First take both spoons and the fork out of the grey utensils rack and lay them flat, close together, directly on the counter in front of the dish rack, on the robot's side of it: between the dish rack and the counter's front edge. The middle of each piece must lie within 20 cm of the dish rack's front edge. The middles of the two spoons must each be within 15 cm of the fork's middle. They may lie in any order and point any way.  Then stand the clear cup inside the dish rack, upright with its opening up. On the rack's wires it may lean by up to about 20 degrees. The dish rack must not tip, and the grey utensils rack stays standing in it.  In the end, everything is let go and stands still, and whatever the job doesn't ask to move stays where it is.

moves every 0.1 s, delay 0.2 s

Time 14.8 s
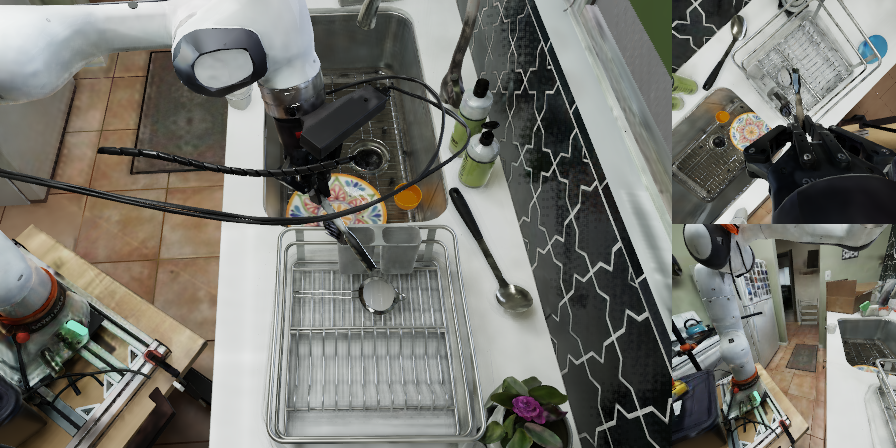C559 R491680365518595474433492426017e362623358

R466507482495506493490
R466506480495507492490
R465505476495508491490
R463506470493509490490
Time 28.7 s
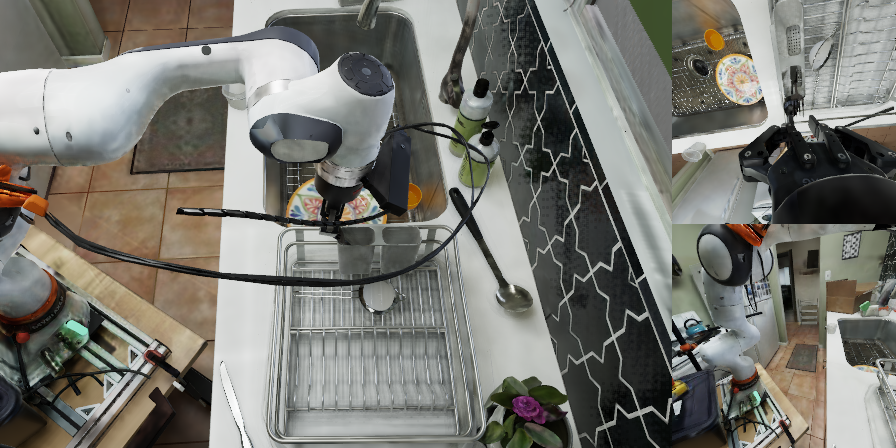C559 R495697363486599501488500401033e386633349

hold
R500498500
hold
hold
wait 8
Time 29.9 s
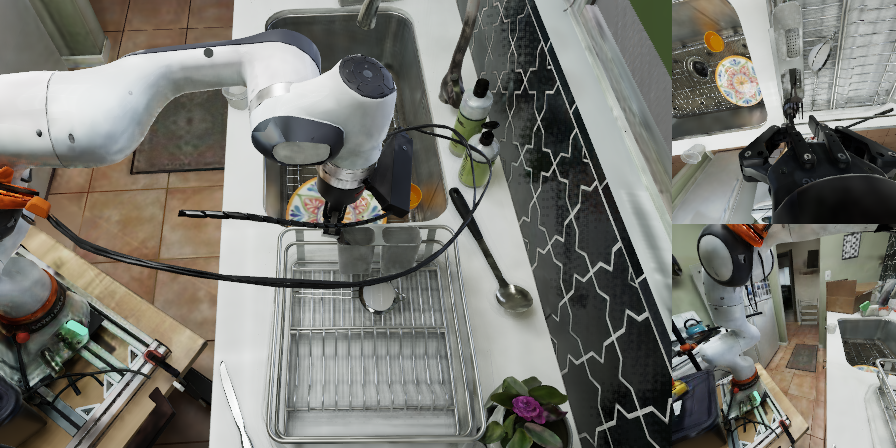C559 R496697362486599501488500401033e386634349

R499504501502503500500
R500507501505506500500
R503515502505507500500
R504522503505507500500
R503520504504506500500
R502516506503505501500e502502494
R501510506502504501500e502502495
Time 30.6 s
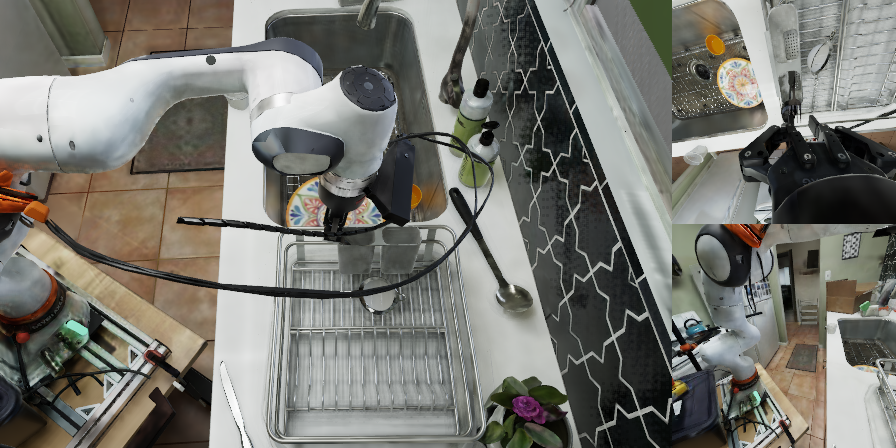C559 R497700361487599504486502401033e386634348

R501506506502504500500
R501505505501504500500
R501505505501504500500
R501505504501503500500
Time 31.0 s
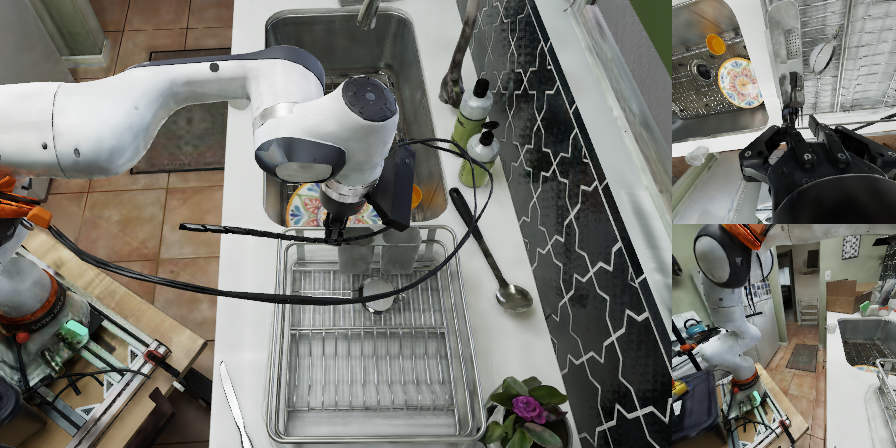C559 R497702361486599505485503401033e387634347

R501504503
R500502501
hold
hold
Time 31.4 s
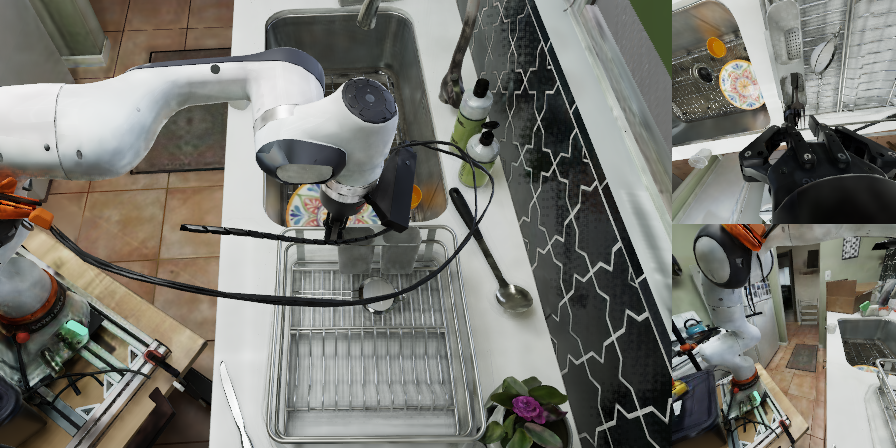C559 R497703362487599506482504402033e387634347

hold
hold
R500499502500500500467
R500499501500500500467
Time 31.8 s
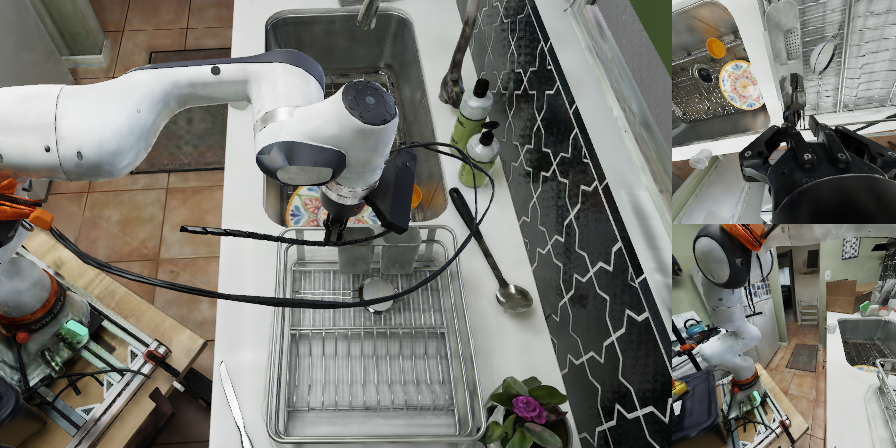C559 R497703362487599506482504402033e387634347

R500499501500500500471
R500499500500500500478
R500499500500500500478
R500499500500500500478
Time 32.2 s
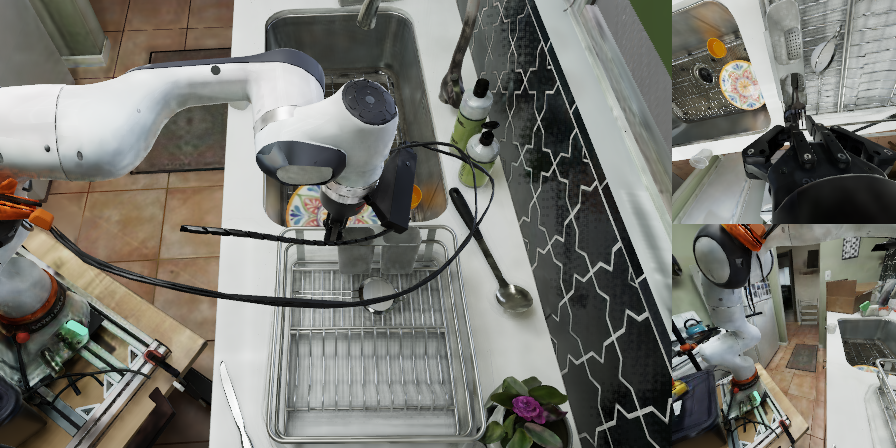C559 R497703362487599506482504402022e387634347

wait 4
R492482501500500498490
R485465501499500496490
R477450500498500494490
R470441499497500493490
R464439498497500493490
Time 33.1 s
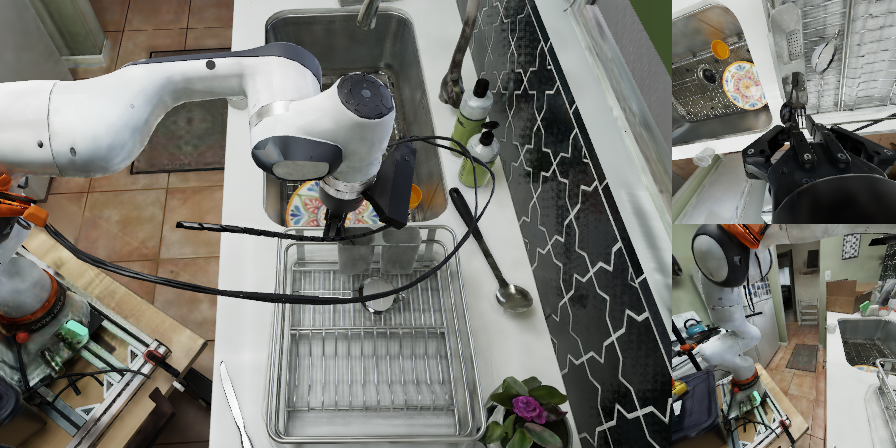C559 R497699363489599507482505402022e384633347

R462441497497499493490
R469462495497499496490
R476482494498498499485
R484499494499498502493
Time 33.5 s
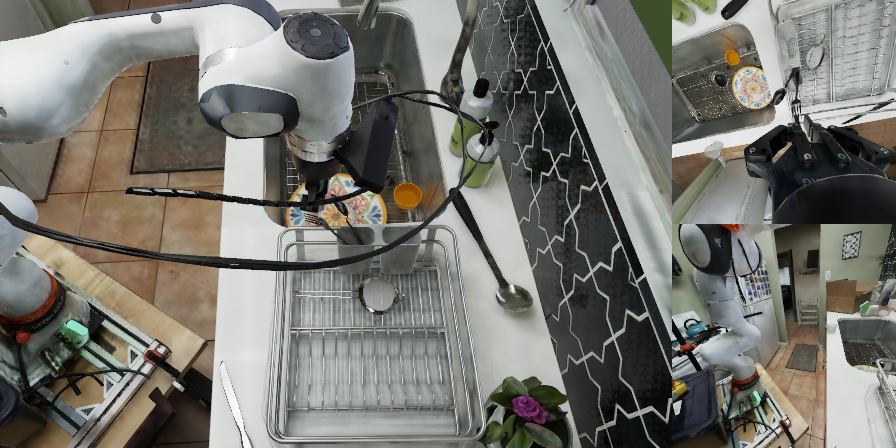C559 R491680364499600506480506402011e374627351

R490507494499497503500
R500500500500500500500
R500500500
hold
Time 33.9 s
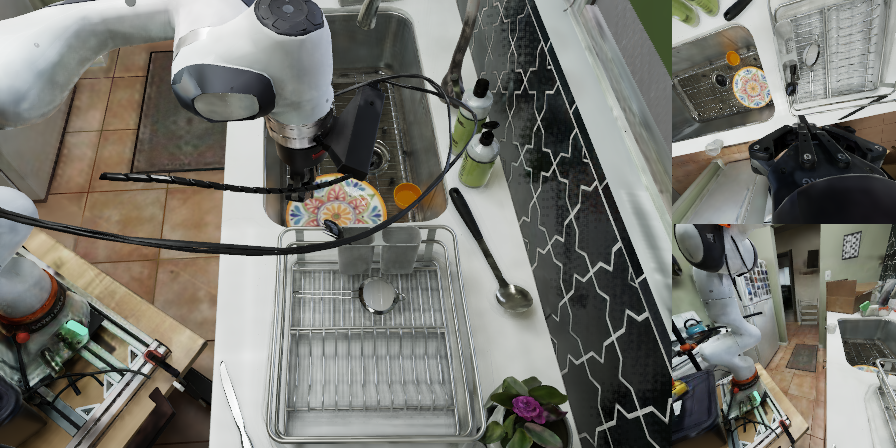C559 R487676364500600505479505402000e369625353

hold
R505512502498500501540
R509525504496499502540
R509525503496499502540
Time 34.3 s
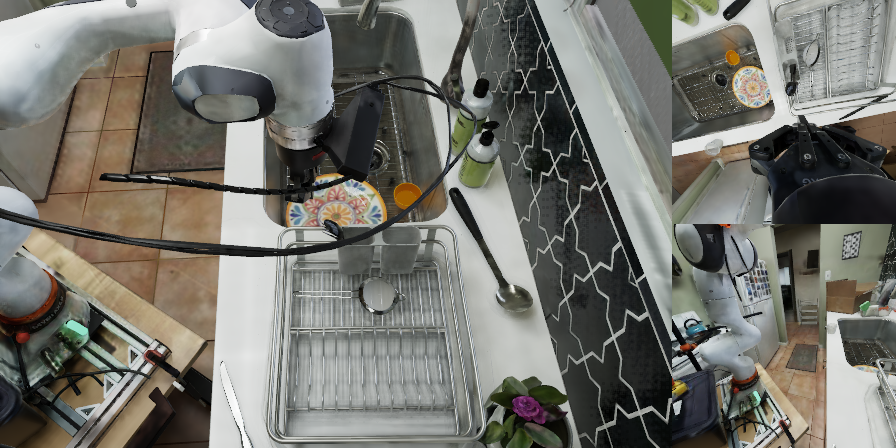C559 R487676364500600505479505402002e369625353

R513530503494499502540
R514530502493500502536
R514529502493500502527
R512521502495500501519
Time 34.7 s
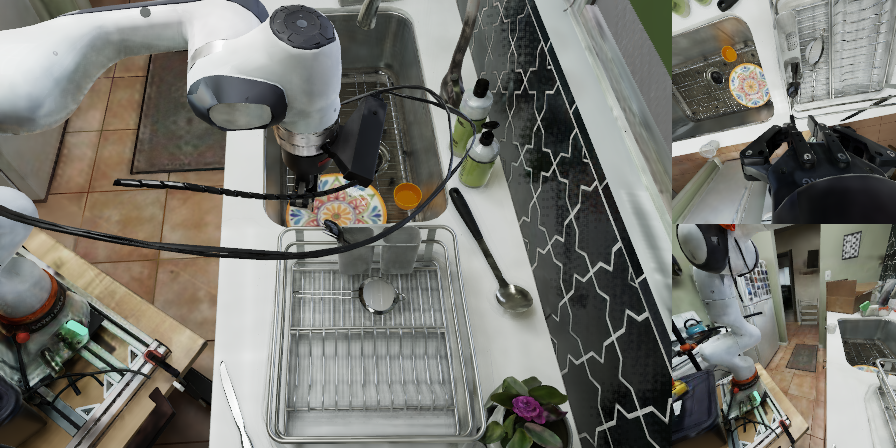C559 R488683366497600503481502402033e371626352

R511518501495500501510
R511515500495501500500
R511514500495501500500
R510514501495500500500
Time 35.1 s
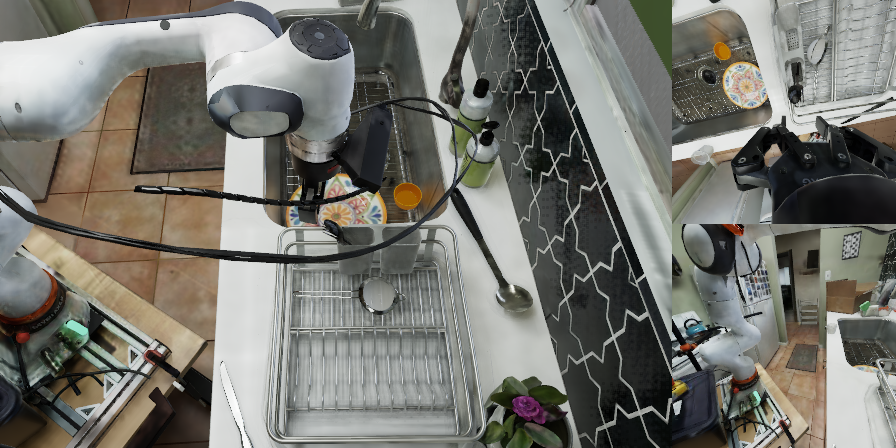C559 R490690366495600500482499402057e375627352

R510513501495500500500
R510512500496500500500
R510512500496500500500
R510511500496500500500e513506493
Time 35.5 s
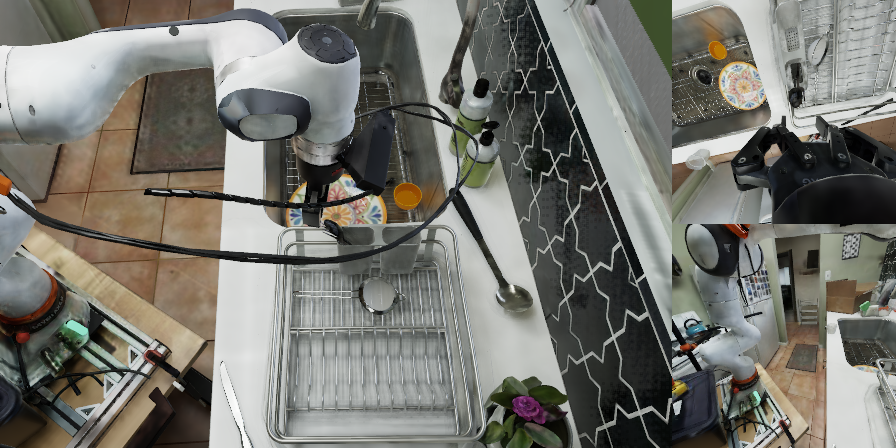C559 R491693367494600498482496402057e376628351

R509508500496501500500e511506493
R509505500497501499500
R508502498
R508501497
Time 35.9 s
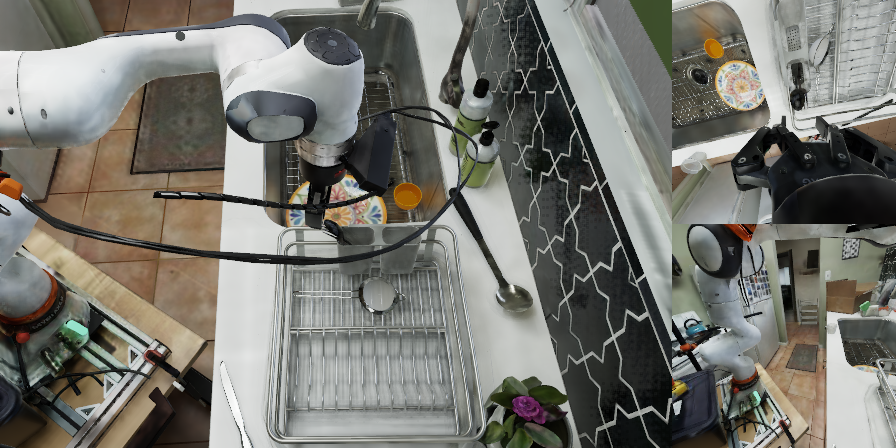C559 R491696368493600496482494402057e378629351

R508500497
R508500497
R507501498
R505500499
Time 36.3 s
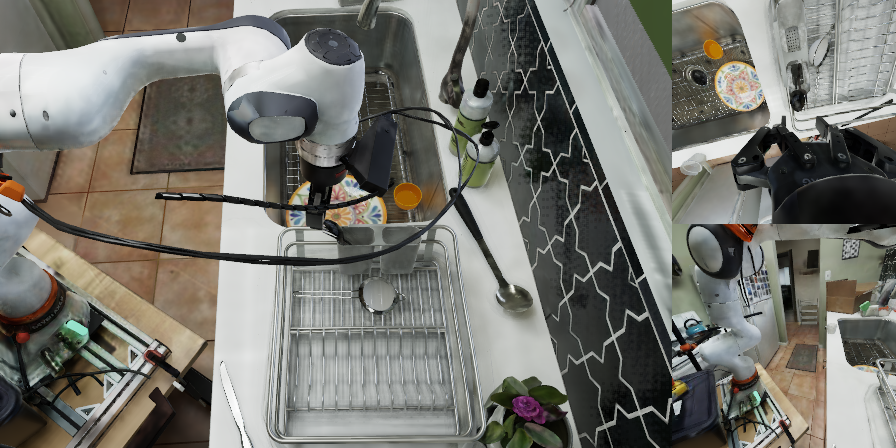C559 R492696367493600495482494402057e378629350

R504500499
R502500500
hold
hold
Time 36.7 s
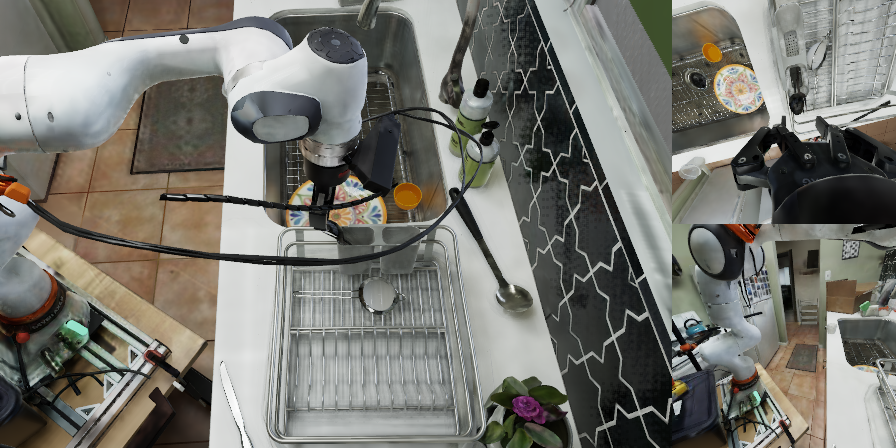C559 R493696367494600494481493402057e380630350

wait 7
R503509498
R508516497500499501500
R509518497
R511520498
R512519499500498499500
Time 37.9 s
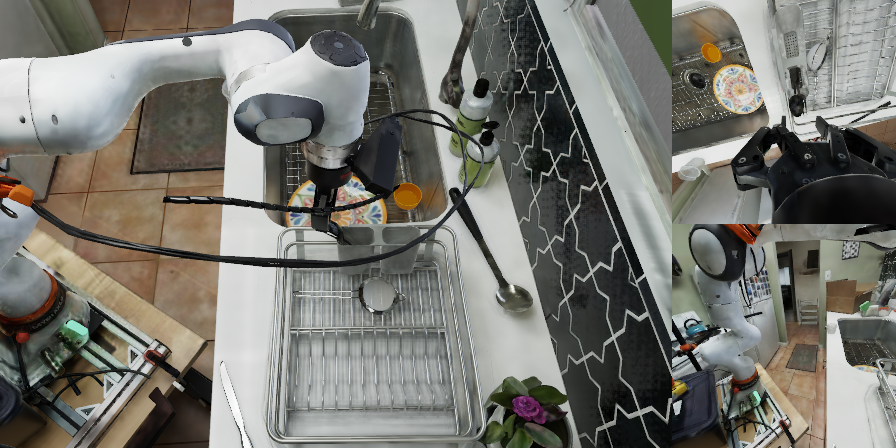C559 R494698366493600494482493402056e381630349

R511516500
R509513500
R507512501e507505493
R506511501e507505492
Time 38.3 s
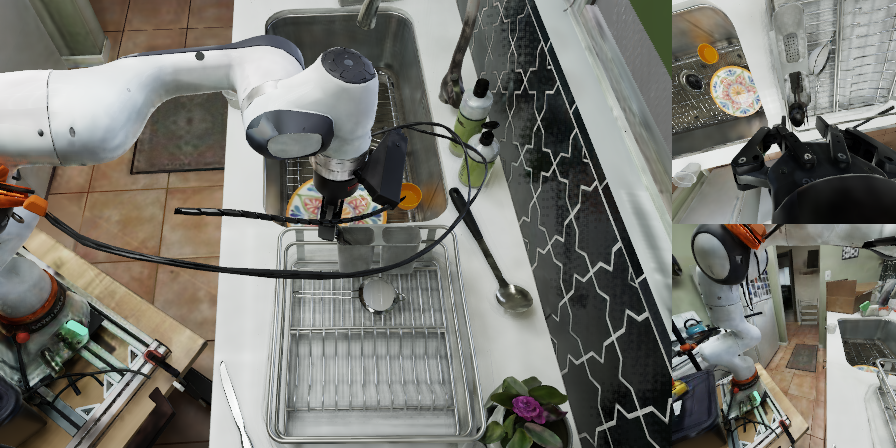C559 R497703365493600494482493402056e383632348

R506512501
R506512500
R505511500
R504508500
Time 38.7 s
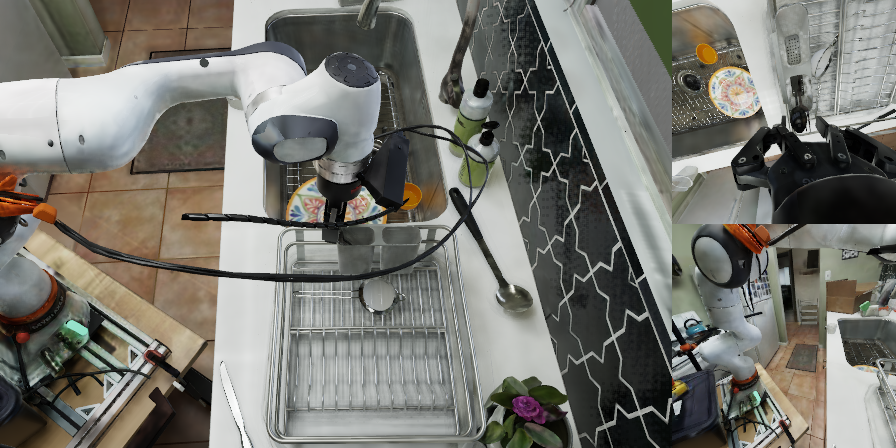C559 R498705365493600493483492402056e385633346

R503506501
R502504501500500499489
R502503501500500499489
R502503501500500499492
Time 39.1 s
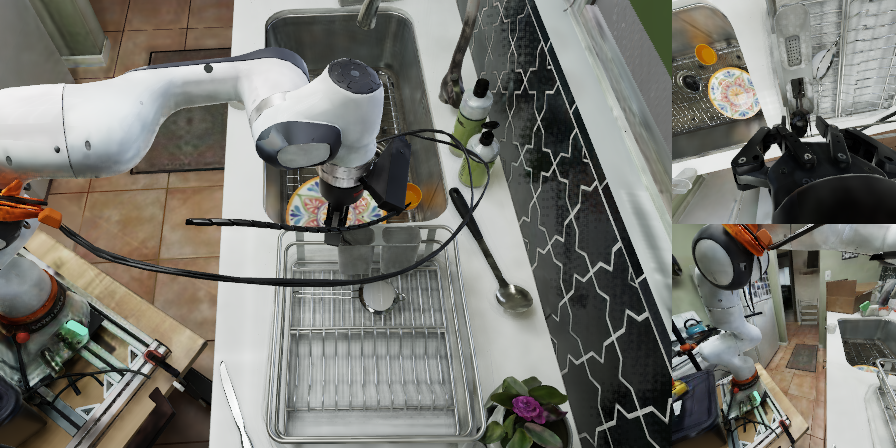C559 R499707365493600493483492402055e386634346

R501503500
R501503500
R500503500
R499502500
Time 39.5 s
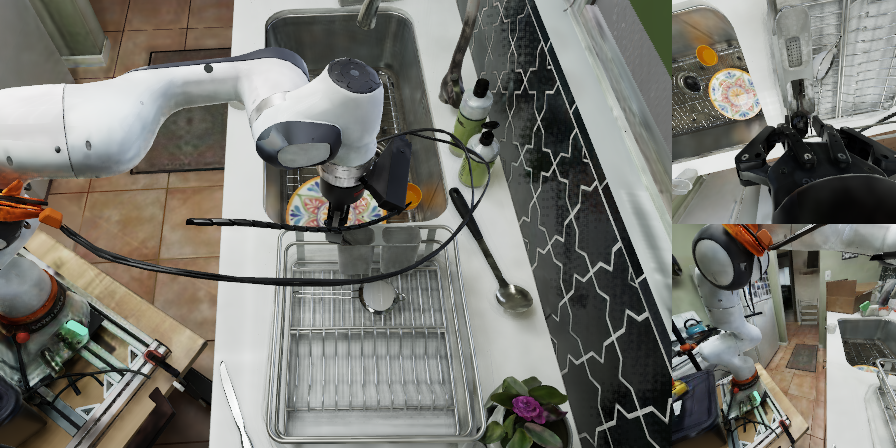C559 R499707365494600494483493402045e386634346

hold
hold
hold
R500499499500500500494
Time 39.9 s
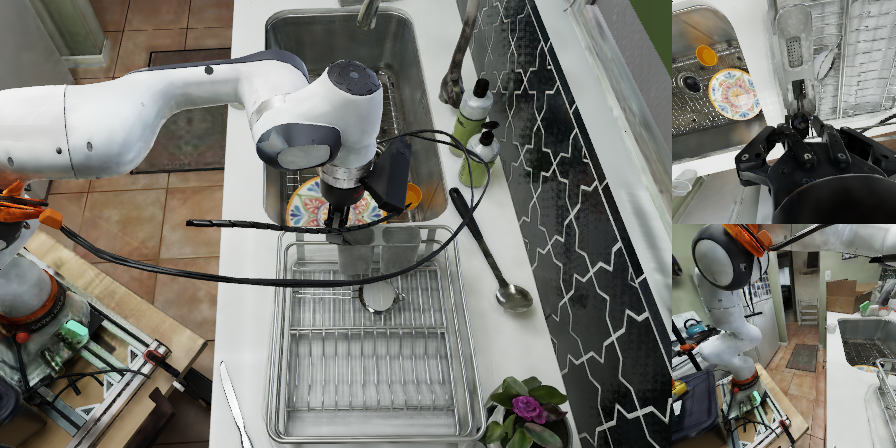C559 R499708366494600494483493402045e386634345

R500499499500500500494
R500499499500500500495
hold
hold
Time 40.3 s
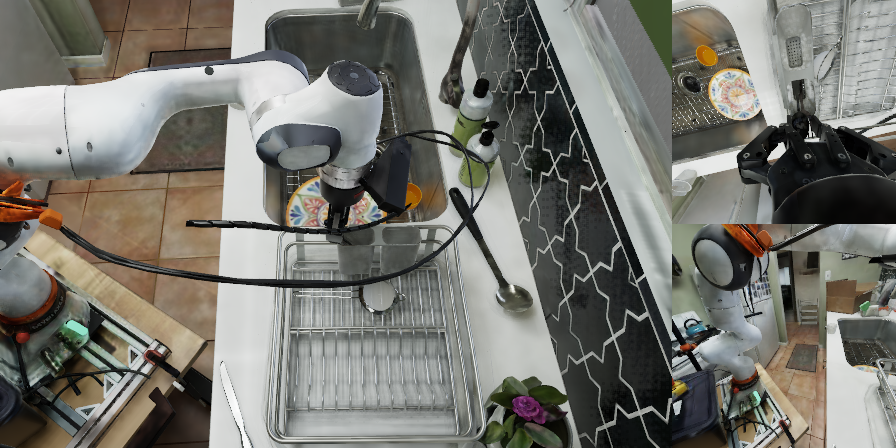C559 R499708365494600494483493402039e386634345

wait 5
R499499500500500500495
R499499500500500500495
hold
hold
hold
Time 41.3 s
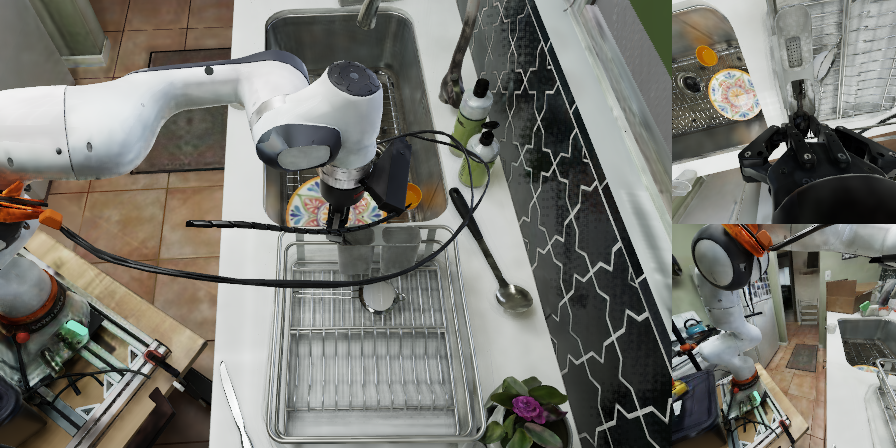C559 R499708365494600494483493402034e386634345

hold
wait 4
R499501500500500501466
R499501500500500501466
R499501500500500501469
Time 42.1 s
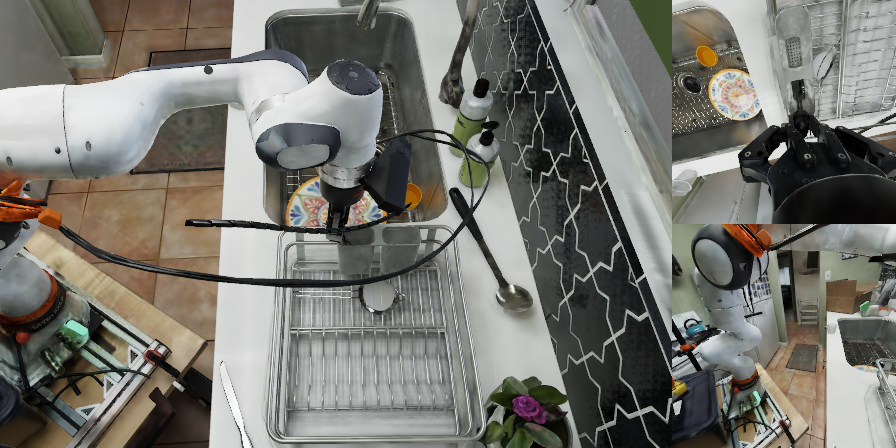C559 R499707365494600494483493402033e386633345

R499501500500500501471
R499501500500500501471
R499501500500500501471
hold
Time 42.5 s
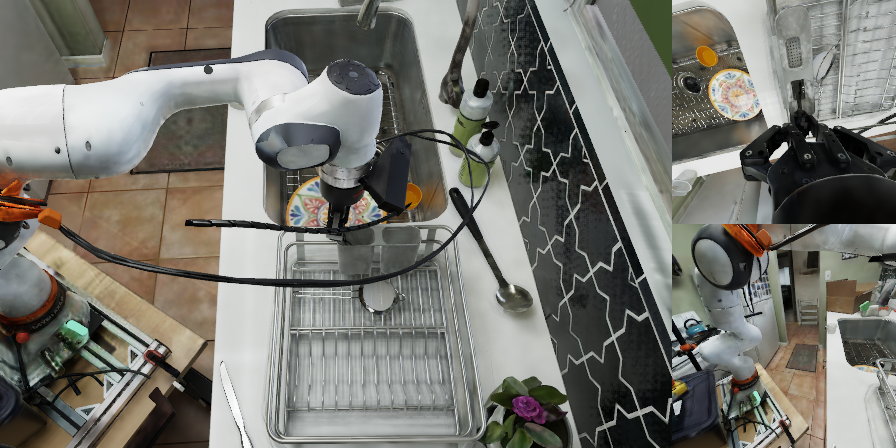C559 R499707365494600493483493402029e386633346

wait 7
R497492501
R494484502500499499490
R492476503
R490470504
R491473504
R494480503
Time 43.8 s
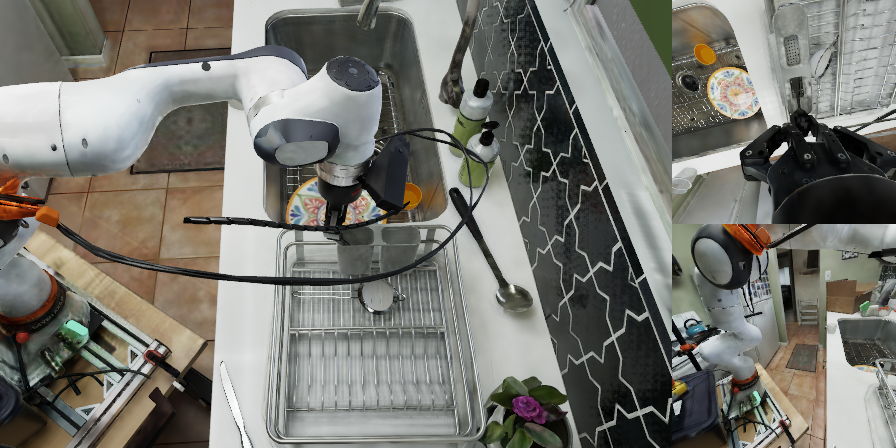C559 R498705365493599493483492402029e385633346

R497488502
R499493502
R500495502
R500495501
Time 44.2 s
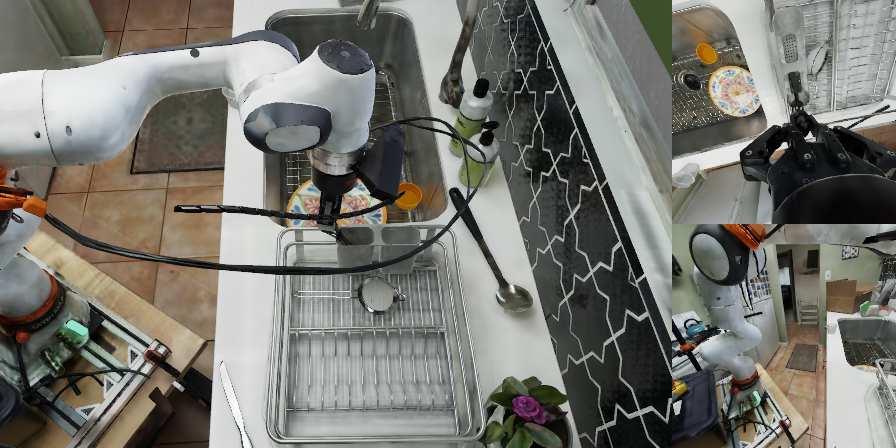C559 R496701366493599492482491402029e383631347

R500496501
R500497500
hold
hold
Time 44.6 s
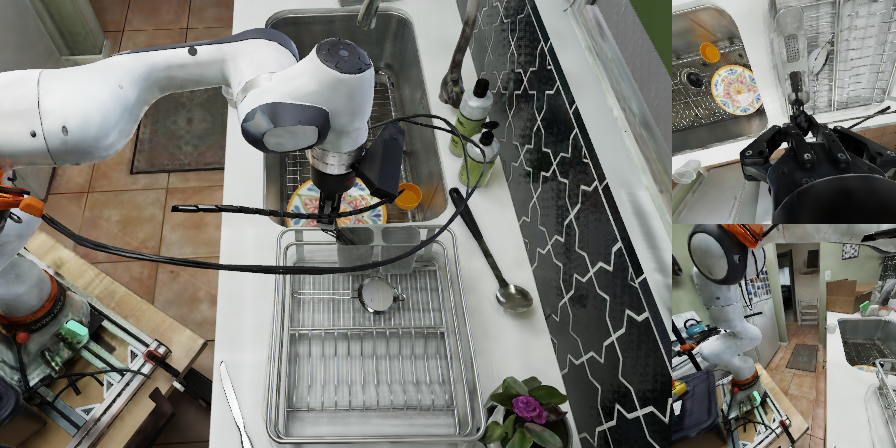C559 R496699366494600493484493402029e382631347

R501503500
R501503500
R501502500
hold
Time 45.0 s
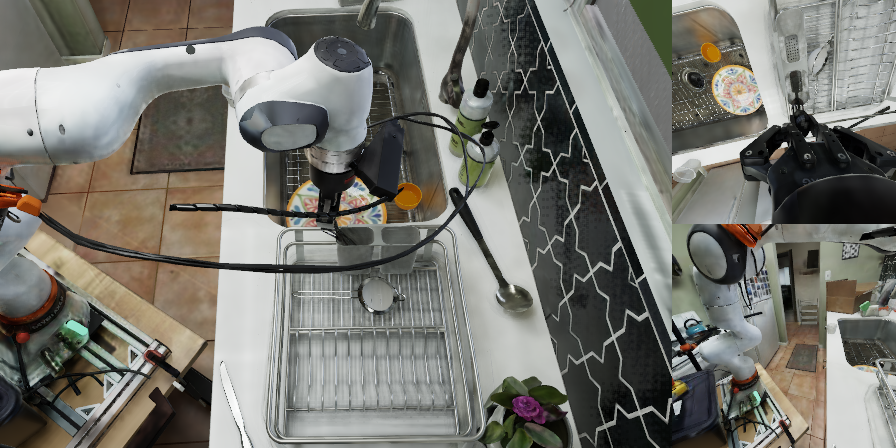C559 R495699366494600493484493402029e382631347

hold
hold
hold
hold
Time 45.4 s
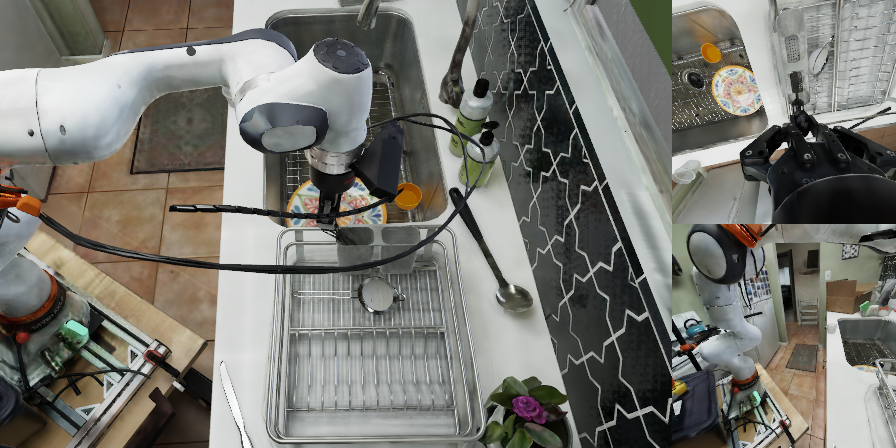C559 R496699366495600493484493402029e381631347

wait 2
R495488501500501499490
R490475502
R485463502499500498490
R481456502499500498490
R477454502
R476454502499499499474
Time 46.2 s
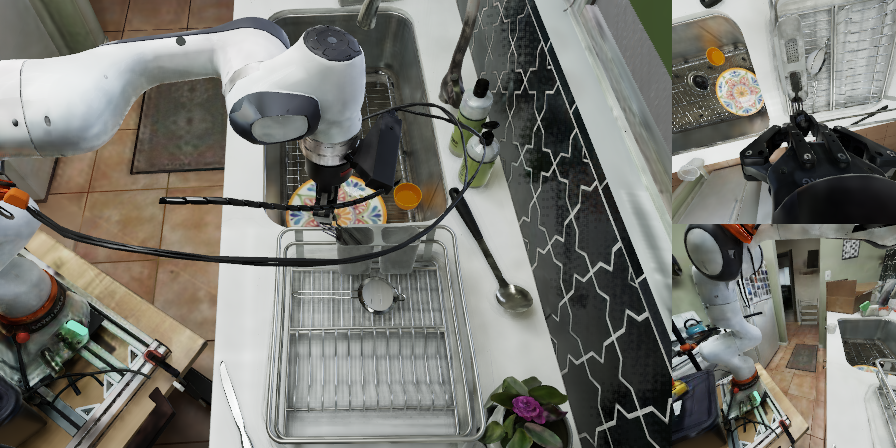C559 R495693366498600494483493402028e378629349

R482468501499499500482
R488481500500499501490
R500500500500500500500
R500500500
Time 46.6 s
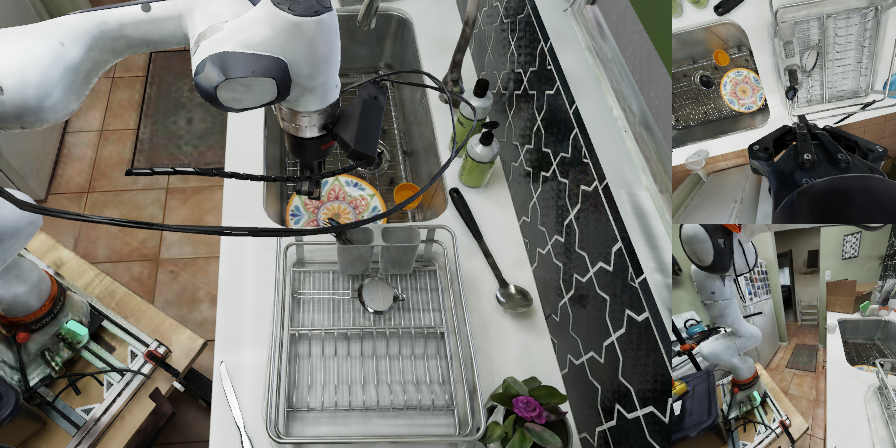C559 R490681367502600492483493402001e372626352

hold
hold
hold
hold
